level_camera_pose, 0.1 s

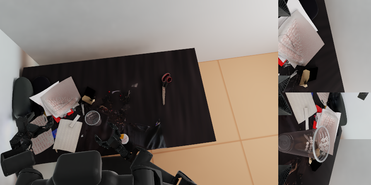R -231 1282 173, -69 35 64, 68 0 73, 96. L -541 1177 239, 20 58 79, 97 0 -25, 108. Camera 1386, 0 95 30, 100 0 0
R442820293431535564568500573096 L365794310520558579597500475108

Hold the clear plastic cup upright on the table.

R440821296431535564568500573096
